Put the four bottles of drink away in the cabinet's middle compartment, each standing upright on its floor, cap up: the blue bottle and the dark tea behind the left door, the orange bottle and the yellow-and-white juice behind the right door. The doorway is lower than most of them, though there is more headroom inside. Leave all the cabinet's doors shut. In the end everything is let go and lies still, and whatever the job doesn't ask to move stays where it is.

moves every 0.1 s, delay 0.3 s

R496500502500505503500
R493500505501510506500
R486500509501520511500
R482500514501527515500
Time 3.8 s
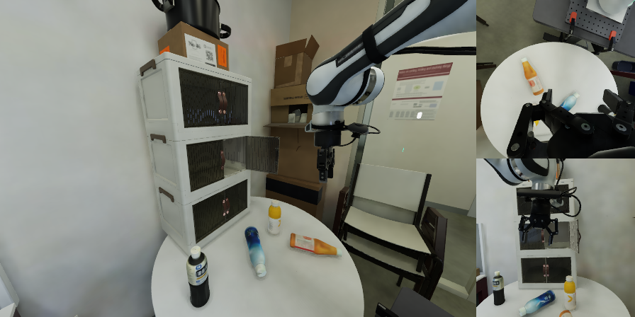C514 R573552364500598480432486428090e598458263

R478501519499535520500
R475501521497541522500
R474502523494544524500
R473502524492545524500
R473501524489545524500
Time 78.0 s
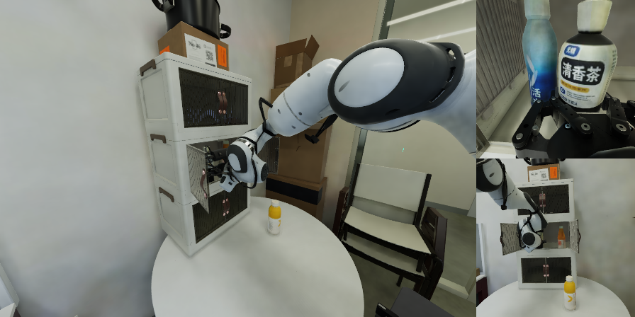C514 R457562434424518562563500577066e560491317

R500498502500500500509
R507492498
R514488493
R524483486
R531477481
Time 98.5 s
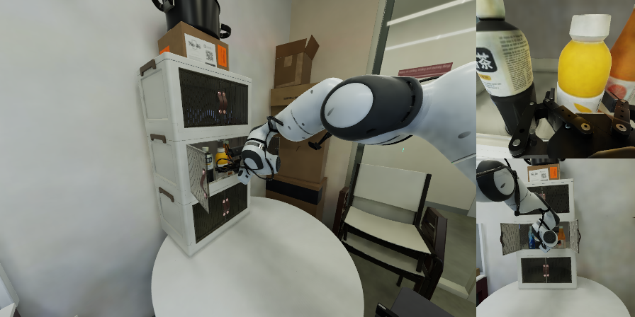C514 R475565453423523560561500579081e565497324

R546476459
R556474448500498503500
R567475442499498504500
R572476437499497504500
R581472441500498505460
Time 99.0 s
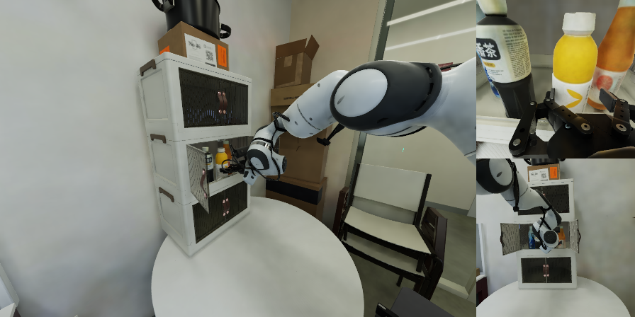C514 R485565449424524561562499578080e570490321

R587468445501498506460
R592463451502499507460
R594460456502500507460
R593458462502501508460
R589457466502501508460
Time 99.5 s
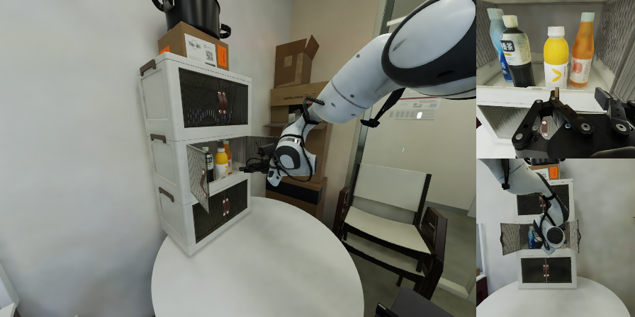C514 R514559438424522562563500577057e583475309

R579457474503501509464
R570459481503501509474
R556462495504501508484
R545464507504500508494
R532467518504499507500
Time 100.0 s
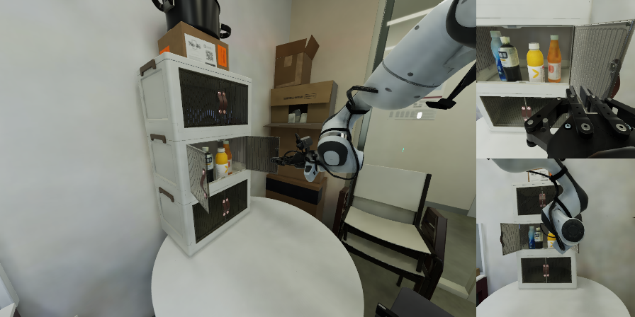C514 R550547434427514567568499574006e592467298

R524468527505498507500
R510476528504496507500
R500483525503494508500
R480491521502494507500
R465494517501495505500
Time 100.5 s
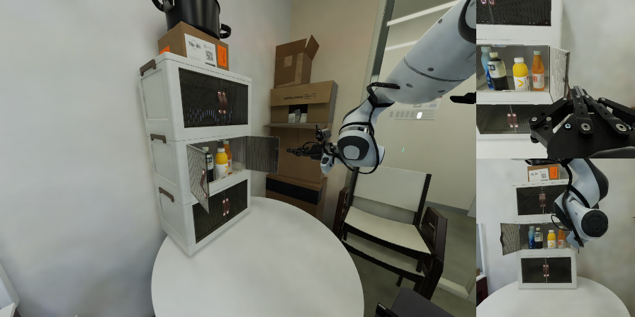C514 R565537442429506571571497571000e596468298

R455494509500496504500
R450492502499497504500
R452492484499498503500
R455492468500499503500
R448492453500498502500
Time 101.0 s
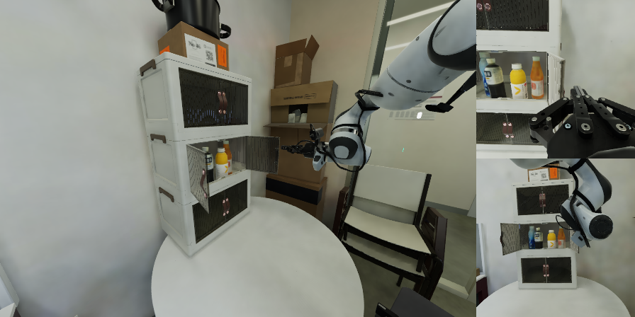C514 R556536448426502567567499574000e595471304

R441492441500498502500
R428490441500496501500
R420489446500495501500
R415490462500495501500
R413490477500495501500
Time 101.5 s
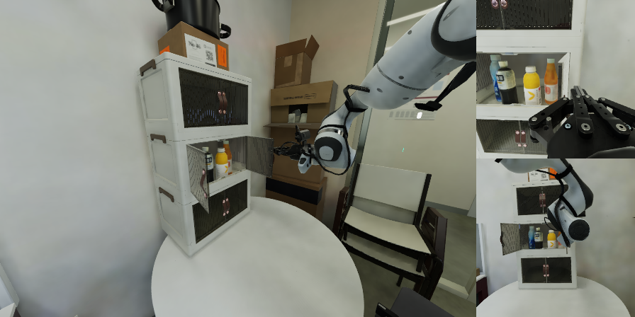C514 R536537439424501565565500576000e590469301

R422492493500496501500
R431492507501496501500
R445494517
R456497523
R468498522
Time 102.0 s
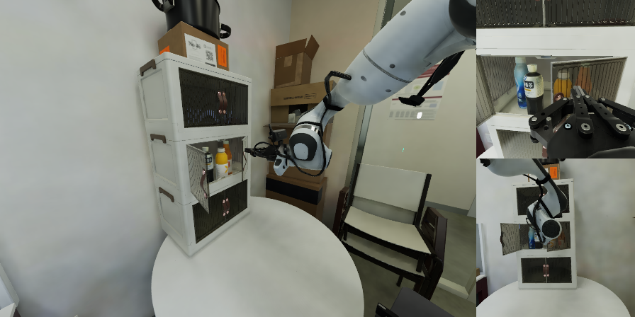C514 R505535431420502560560500580000e584468299

R476497519
R482495515
R486494512
R488493509
R489492508
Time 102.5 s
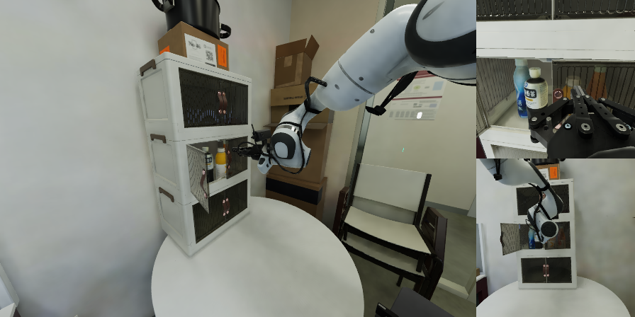C514 R493536437419502559559499581000e580473306

R491492505
R491492504
R491492504
R491492504
R491492504
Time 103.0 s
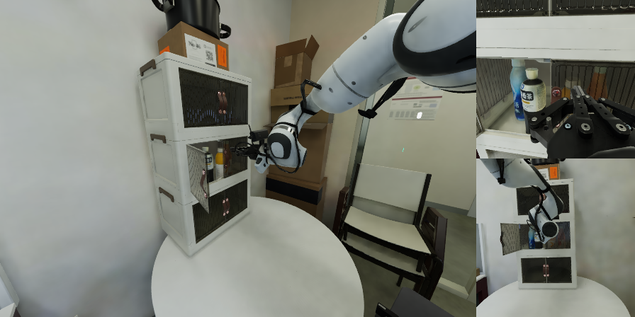C514 R492536439419502559559499581000e579475308

R491492504
R491492504
R491492504
R505496495
R519500487
R531500477
R542498467
R536491452500499503500
R526486440
R511483422500496502500
R500483408500495501500
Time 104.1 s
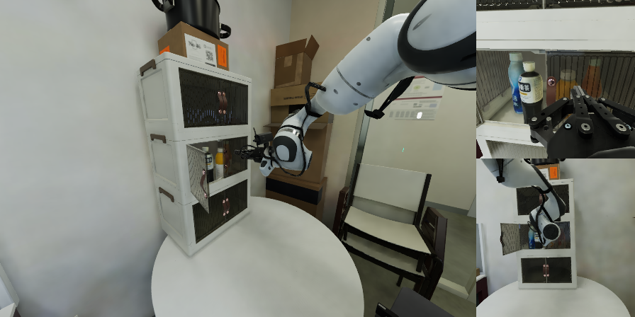C514 R500540437420503560560500580000e581472305

R493483396500493501500
R490484389500492501500
R488485385500491502500
R488486385501491502500
R487487386502491502500
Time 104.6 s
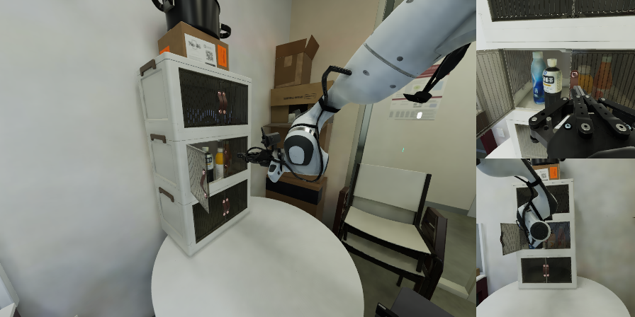C514 R498539412417505555556501583000e584464289

R487488387503491502500
R485488391504490502500
R485488395504490502500
R483489407504490503500
R482489418504491503500
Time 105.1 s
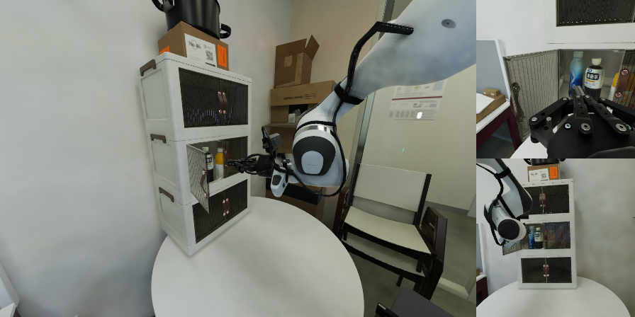C514 R489538376411506545545501589000e585459267

R481490436503492504500
R479492451502493504500
R476493474501496504500
R474495491500498504500
R472496508500499504500
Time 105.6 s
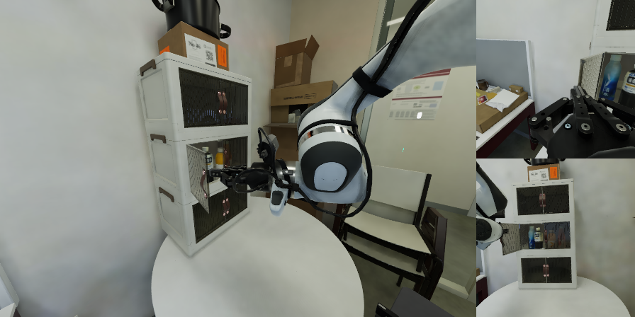C514 R478535350406504534534499594000e588458253

R470499519
R482502526
R495504530
R517504536500502500500
R534502540
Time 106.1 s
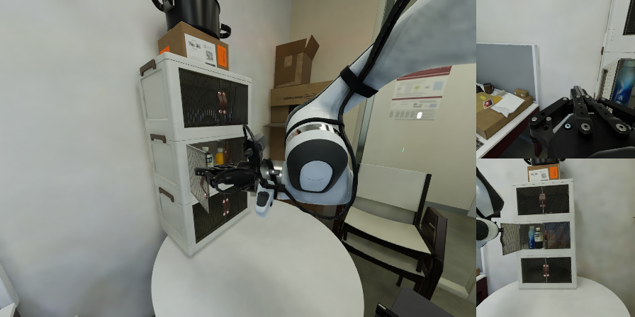C514 R469533350405501532532500595000e586458257

R544499550500503501500
R549497557500505502500
R542497565499507503500
R534498569499508503500
R519498573499509503500
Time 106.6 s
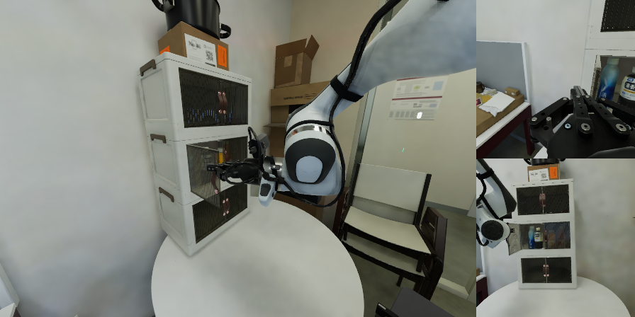C514 R479535367407502538538498593000e585458266

R508499577499510502500
R495501579499511501500
R484501580499511501500
R475501572500509502500
R470501564500508502500
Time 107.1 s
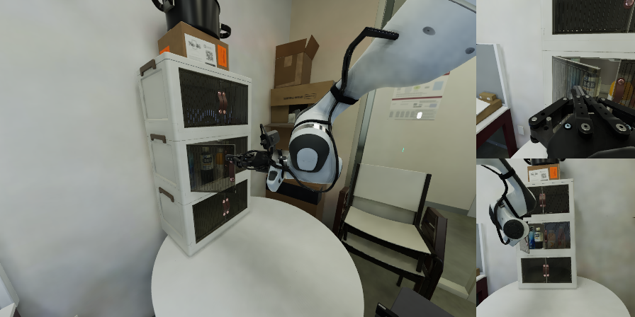C514 R489534394414501550550499587000e583461278

R468501550500505501500
R469501539500503501500
R474498528e484514523
R479496520e487511515
R484495514
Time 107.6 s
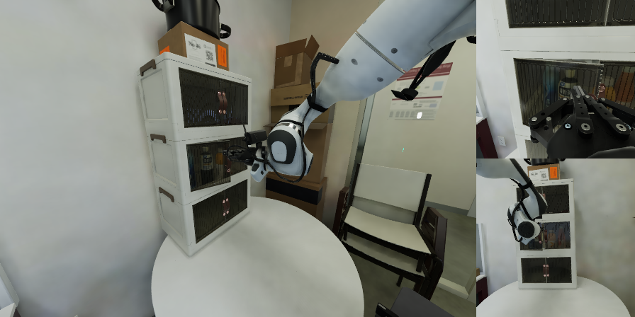C514 R482535416419502558558500581000e579466294

R487494510
R490494509
R491494508
R493494506
R494494505
